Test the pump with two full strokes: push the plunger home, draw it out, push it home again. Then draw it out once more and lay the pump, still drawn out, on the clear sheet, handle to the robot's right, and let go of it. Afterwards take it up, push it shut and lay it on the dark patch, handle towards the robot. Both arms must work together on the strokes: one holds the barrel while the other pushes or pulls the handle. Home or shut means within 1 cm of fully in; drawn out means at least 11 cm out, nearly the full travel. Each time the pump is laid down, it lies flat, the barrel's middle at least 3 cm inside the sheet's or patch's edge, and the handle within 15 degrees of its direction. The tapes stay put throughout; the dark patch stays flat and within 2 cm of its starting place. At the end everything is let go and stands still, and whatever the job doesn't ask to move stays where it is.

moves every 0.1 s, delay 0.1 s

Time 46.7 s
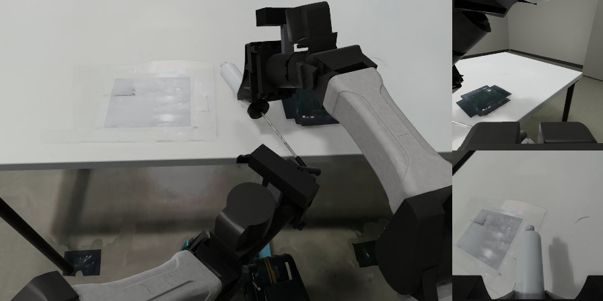C556 R512640378446561558584532545034 L540638332570508571571499430000

L490498534499507502500
R498500499 L485496538500505501500
R497500498 L483495540501503501500
R498500498 L482494541
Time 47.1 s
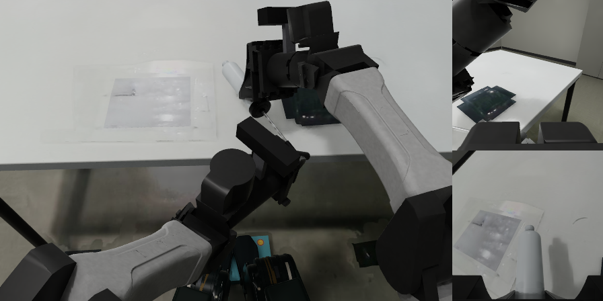C556 R513640378446560559584531545034 L536640342574510567567498426000

L481493541
L481492542
R499499499 L482492540
L487492530
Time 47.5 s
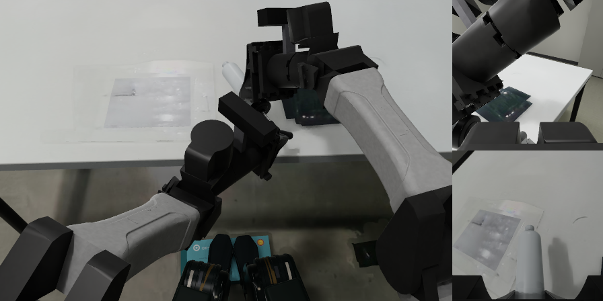C556 R513640378446561559584531544034 L530640354574510566567498426000

R499498499 L491491522
R499497500 L494490517
R499497500 L495490515
R500498499 L495490514
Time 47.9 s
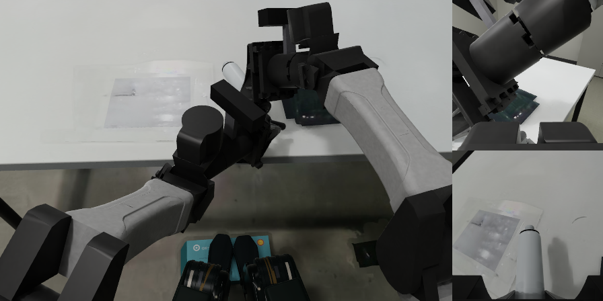C556 R513640379447561559584531544034 L528641358576511564565497424000

R499498498 L498490507
R499498498 L501490501503498500500
R499498498 L503490497503498500500
R499498498 L504490494502498500500
R499498498 L503490493503498499500
R499498499 L505486492503499499500
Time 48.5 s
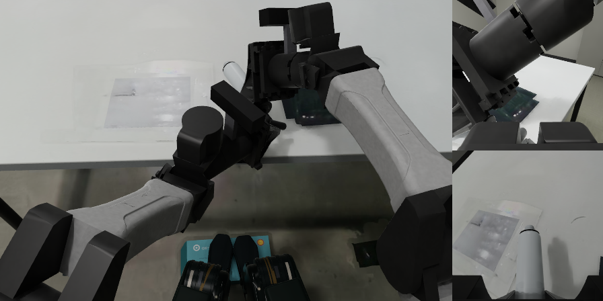C556 R513640379447561559584531544034 L528642357576512564565497424000

R499498499 L506481492504499498500
R499498500 L506476493506498498500
R499497500 L506474493506498498500
R499497500 L505471494507498497500
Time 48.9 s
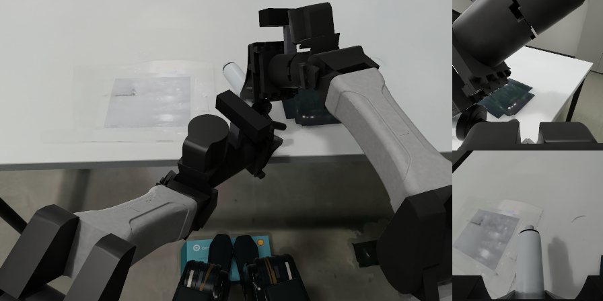C556 R513641378447561559584532544034 L529646354576516563565496424000

R499498500 L503467498507498496500
R499497501 L501467500508498496500
R499497501 L500467502508498496500
R499497501 L500468501507498496500
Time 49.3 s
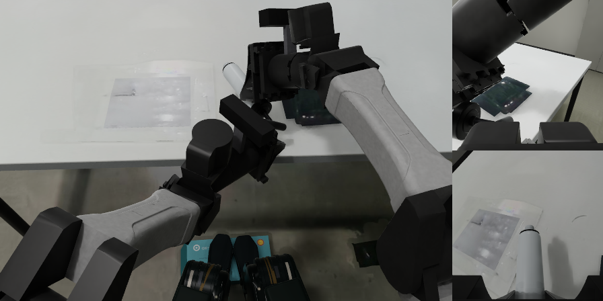C556 R513641378446561558584532544034 L530647353576516563565496424000

R499497501 L500468501507498497500
R499497501 L501470501507499497500
R499497501 L502479501505499498500
R499497501 L502492501
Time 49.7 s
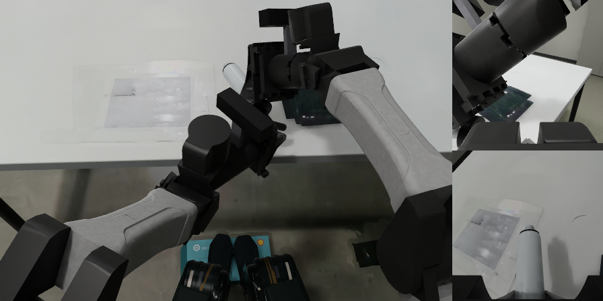C556 R513641378447561558584532544034 L530639353575510565566498425000

R499497501 L501503501
R499498501 L500505501
L500505501
L500505501
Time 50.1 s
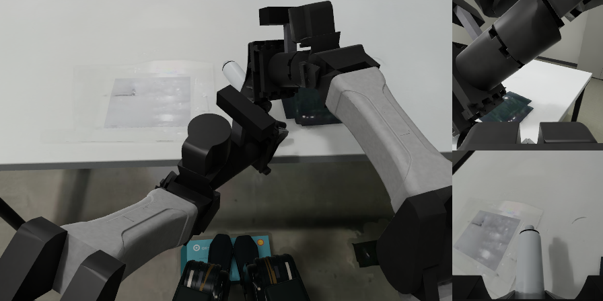C556 R513640379446561559584532544034 L530637353575508566566499425000

L500505501
L500505501
L500504501
L500504501
L500504500
L500504500
R514501504501503498490 L498503490498500501500
R528501507503507495490 L496501480497500502500
R541502511504511492490 L484498474496501503500
R550502513506515489490 L473492471495501505500
R558494518509519487490 L465484473496501505500
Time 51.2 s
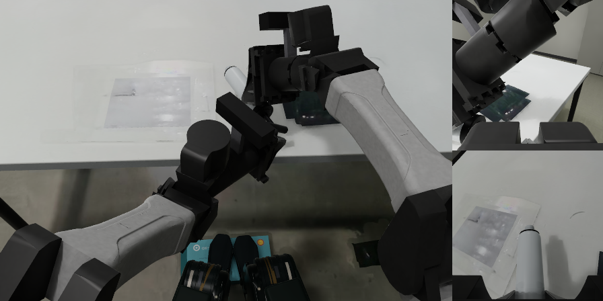C556 R515643378449564558586530542034 L529639349574513565566498425000

R562487521511520486490 L462483475497501505500
R561483523512521485490 L458490475495501505500
R560484522512521484490 L458498474493502506500
R560490520511521483490 L460503471491504507500
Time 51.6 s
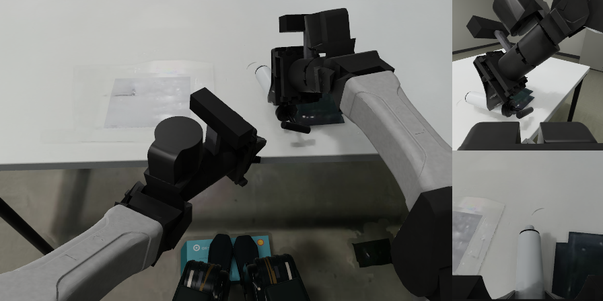C556 R529645382467567567594517528034 L518631343572516567568501427000

R560495517509522483490 L462503469491504507500
R557501515508520484490 L464502469492505506500
R551503514507518486490 L469503470492505505500
R544504512506515488490 L474505474492505504500
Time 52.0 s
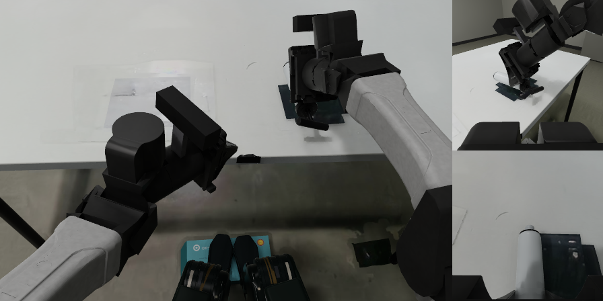C556 R541647385488567573599503514034 L506628338571523567568502427000

R534505510506512491490 L484509479493504503500
R525509508505508494490 L492511483494504502500
R520513505504506495490 L497510486495504501500
R517508505503505496490 L498508488497504500500
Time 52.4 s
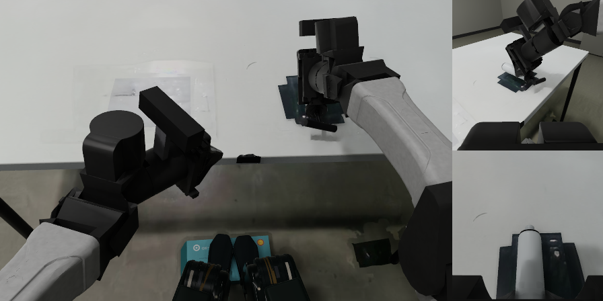C556 R547650387498566575600496506034 L501628335571528565567501426000

R517504506504504497490 L498505489498503499500
R516502507505504497490 L498504490498503499500
R515506506504504497490 L498502492
R516509504503504497490 L498499496
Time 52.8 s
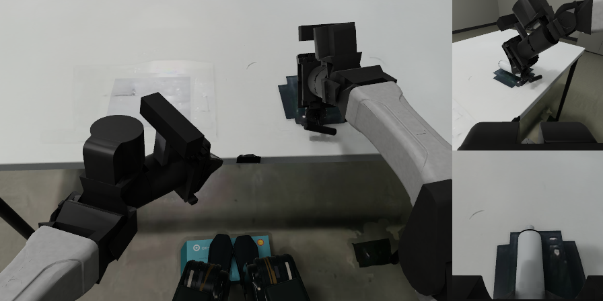C556 R547652387499565576600495506034 L501630333572530563566499425000

R516509504503504497490 L499498498
R515507504503504497490
R515504504503504497490
R515502505503504497490
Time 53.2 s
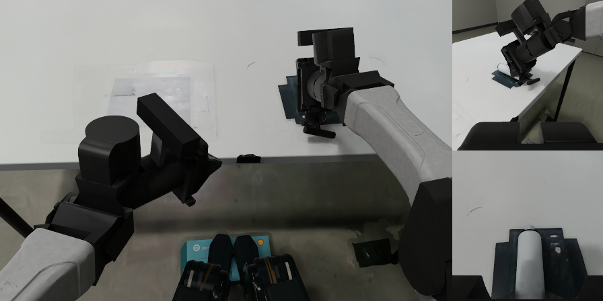C556 R547654387499565576600495505034 L501629332573529562565499424000

R515502504503504498490
R515503504503504497490
R514502503502503498490
R511498502502502498490
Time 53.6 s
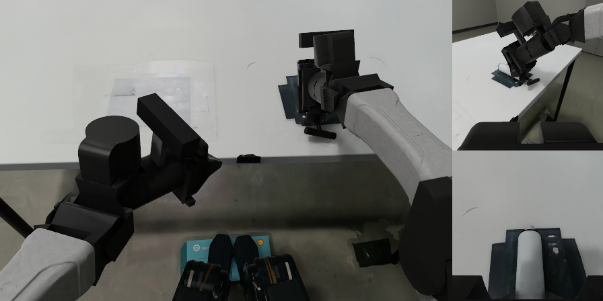C556 R549656387501565576600494504034 L501629332573529562565499424000

R506494503
R501495501
R498495500
R497496499
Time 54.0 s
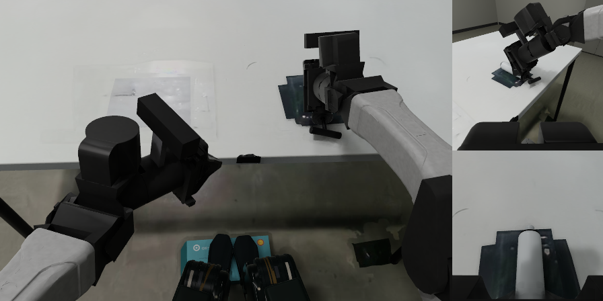C556 R552656388503563577600492502034 L501629332573529562565499424000

R498497498
R498497498
R498497499
R498495500
R498495500
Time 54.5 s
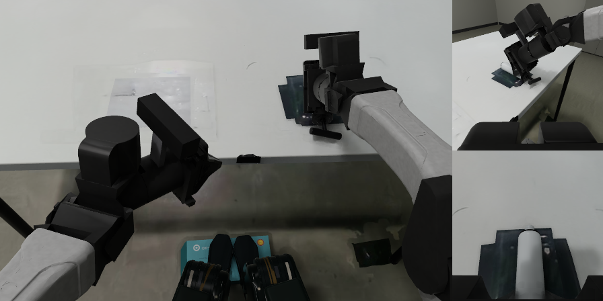C556 R552656388503564577600492502034 L501629332573529562565499424000

R499495500
R499497500
hold
hold
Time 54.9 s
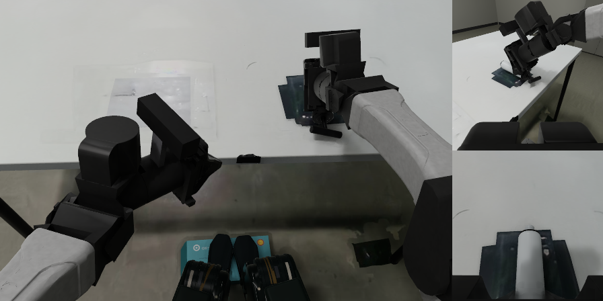C556 R552655388503563578600492502034 L501629332573529562565498424000

hold
hold
R499500500500500501521
R499501500500500501521
R499500500500500501517
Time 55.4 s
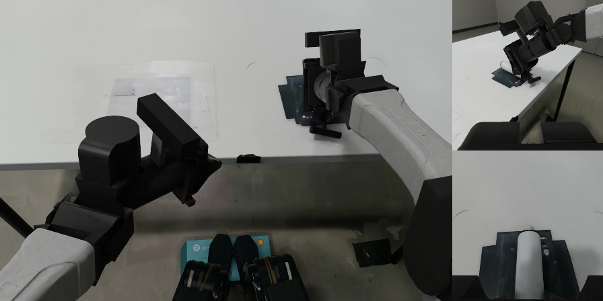C556 R552655388503563578600492502047 L501629332573529562565499424000

hold
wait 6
R499488500
R498475500
R498464496
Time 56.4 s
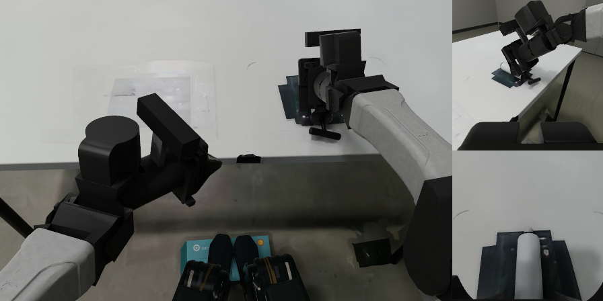C556 R552654388503563578600493502054 L501629332573529562565498424000

R498459491
R500466479496501499500
R500473471495500499500
R499478466494500499500
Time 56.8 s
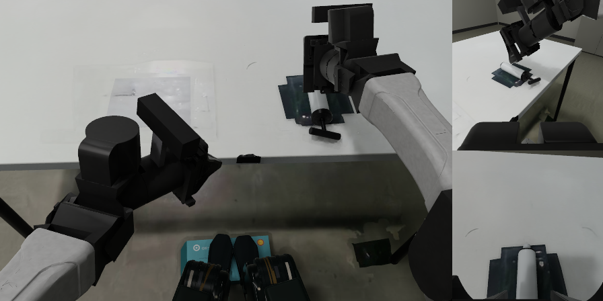C556 R552639388503559581600494501054 L501629332573529562565499424000

R498481464494500499500
R497497470492500498500
R497513479491500498500
R498526486490500497500
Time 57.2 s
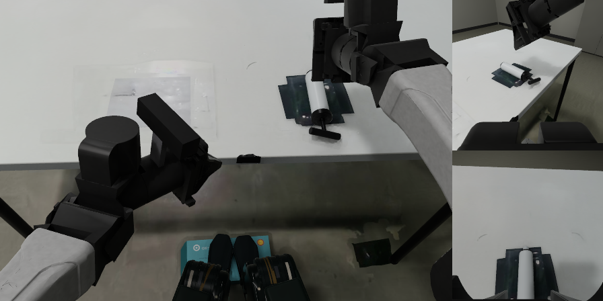C556 R552625382502556583600495501054 L501629332573529562565498424000

R499531488489501497500
R499530489490501497500
R499528490490501497500
R499525492492501497500
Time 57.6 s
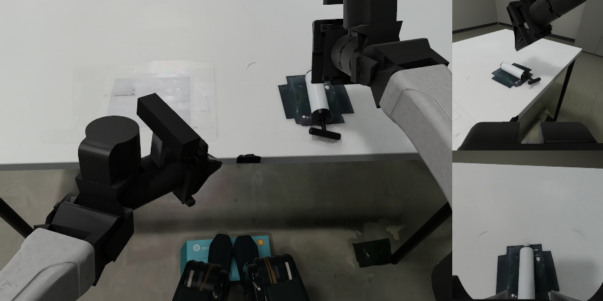C556 R551627380502558581600495502054 L501629332573529562565498424000

R500520495494501498500
R501516499496501499500
R502512501
R501509502
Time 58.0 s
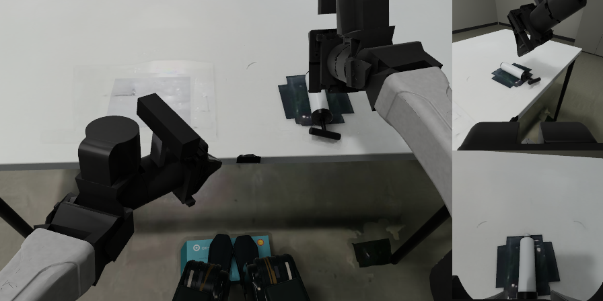C556 R551630378503562578600493502054 L501629332573529562565498424000

R501506503
R501503502
hold
R501498501
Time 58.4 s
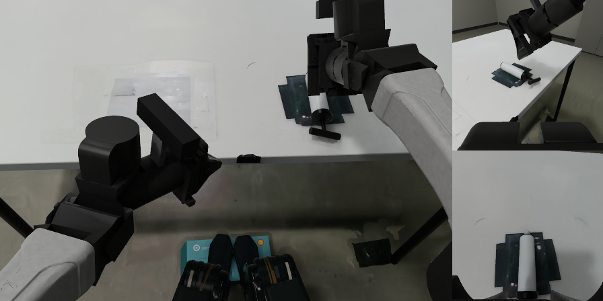C556 R551633378503563577600493501054 L501629332573529562565498424000

R501498501
R501498501
R501498501
R501498501
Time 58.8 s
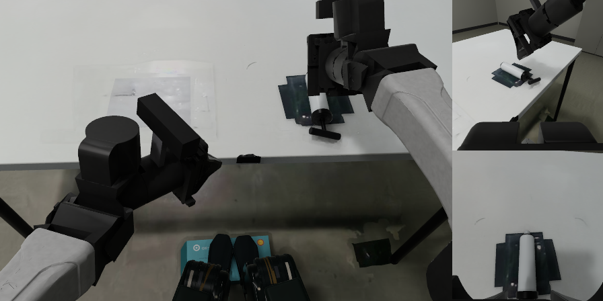C556 R551633378503563577600493501054 L501629332573529562565498424000

R500498501
R499498501
R499498501
R500498501
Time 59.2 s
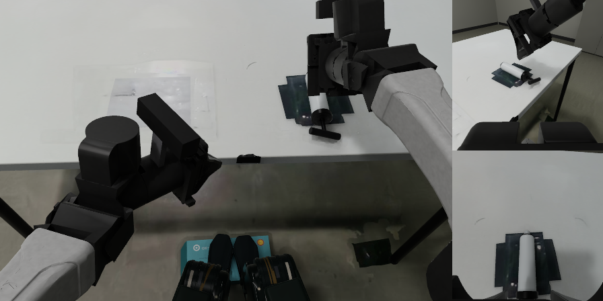C556 R551633378504563577600493501054 L501629332573529562565498424000

R500498501
R500498501
R499498501
R499498501
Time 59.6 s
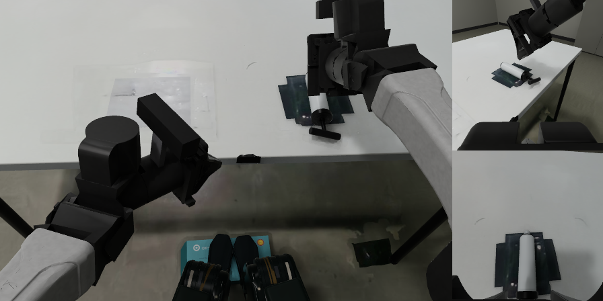C556 R551633378504563577600493501054 L501629332573529562565498424000

R499498501
R500498501
hold
R499498501
R499498501
R499498501
done
